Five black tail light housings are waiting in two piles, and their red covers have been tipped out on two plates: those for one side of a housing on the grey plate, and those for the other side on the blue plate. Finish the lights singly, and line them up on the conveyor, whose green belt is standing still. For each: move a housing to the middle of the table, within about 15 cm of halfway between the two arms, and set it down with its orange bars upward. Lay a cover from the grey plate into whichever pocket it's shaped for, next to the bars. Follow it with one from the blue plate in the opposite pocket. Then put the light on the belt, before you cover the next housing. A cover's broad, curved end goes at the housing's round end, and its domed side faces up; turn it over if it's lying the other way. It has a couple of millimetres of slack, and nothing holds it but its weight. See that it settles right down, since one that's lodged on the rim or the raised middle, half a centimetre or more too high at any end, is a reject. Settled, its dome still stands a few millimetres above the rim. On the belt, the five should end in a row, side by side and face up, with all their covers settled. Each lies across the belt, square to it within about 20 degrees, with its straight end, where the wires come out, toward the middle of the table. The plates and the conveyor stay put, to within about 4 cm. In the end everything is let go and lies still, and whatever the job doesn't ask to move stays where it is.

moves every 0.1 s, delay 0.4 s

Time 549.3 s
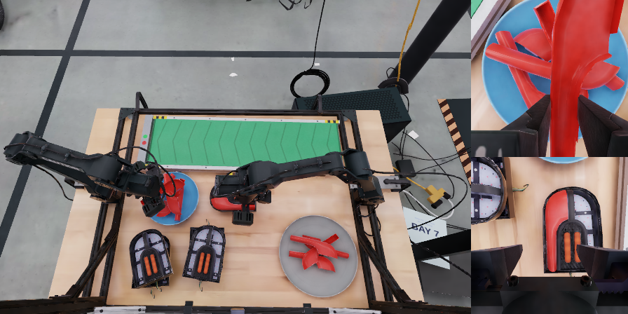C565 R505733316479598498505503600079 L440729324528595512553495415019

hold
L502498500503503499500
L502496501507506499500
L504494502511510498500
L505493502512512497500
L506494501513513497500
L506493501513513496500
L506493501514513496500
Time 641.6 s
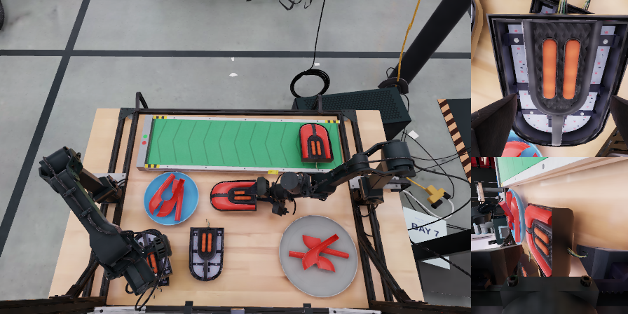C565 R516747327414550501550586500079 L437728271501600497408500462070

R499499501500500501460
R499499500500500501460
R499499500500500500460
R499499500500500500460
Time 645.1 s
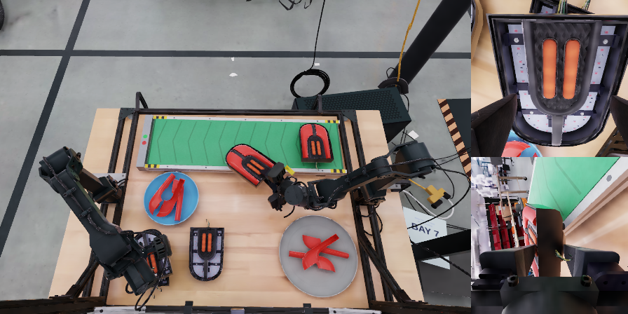C565 R528734345434540563527592470041 L437728271501600497408500462070

R514500515499520500490
R514500515499519500490
R514501515499519501490
R514501515499519501490
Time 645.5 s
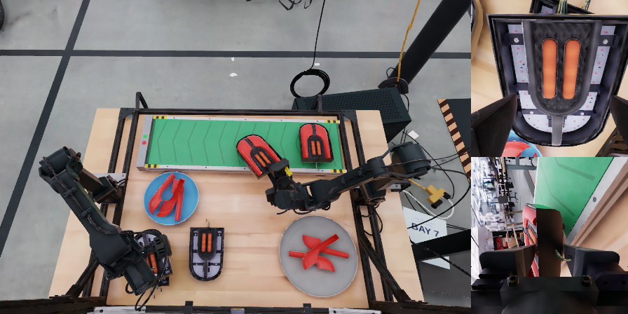C565 R533734350452540578517592464041 L437728271501600497408500462070

R514500514499519501490
R514500514500519500490
R513506514500519500490
R513512514499519500490
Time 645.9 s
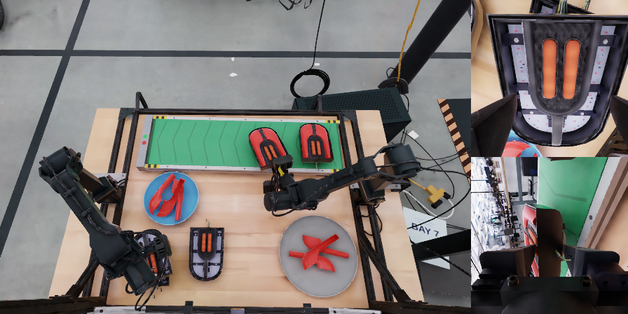C565 R539734356474540588505591459041 L437728271501600497408500462070

R508510509499511500490
R503505503500504500490
R500504500
R501505500
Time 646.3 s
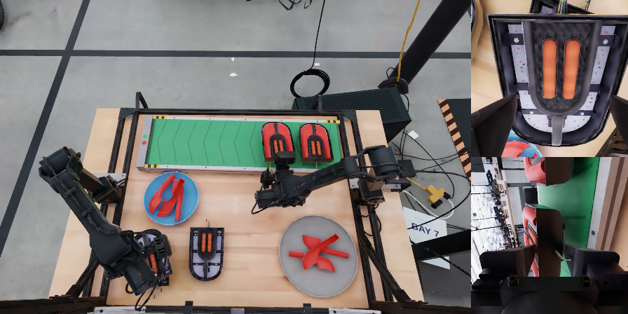C565 R544736362498541591494591459041 L437728271501600497408500462070

R501505500
R500505500
R501503500501500499514
R501502500500500499511
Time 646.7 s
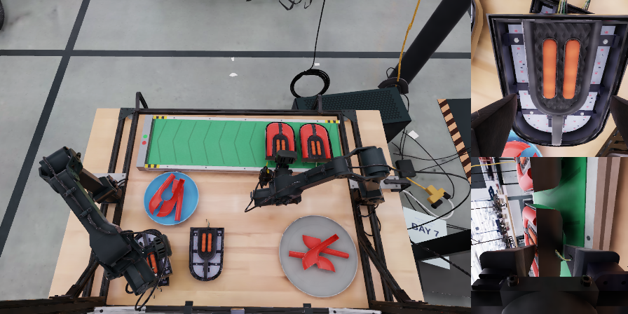C565 R545738362501541591492591459041 L437728271501600497408500462070

R501501500500500499510
hold
hold
hold
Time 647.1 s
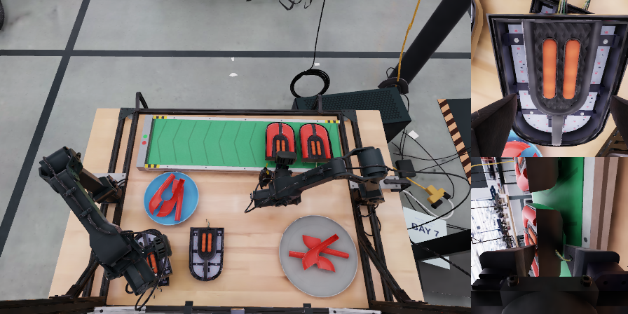C565 R544739362501540592492591460051 L437728271501600497408500462070

R501498493
R501495486
R500492483
R500492483
R500483490
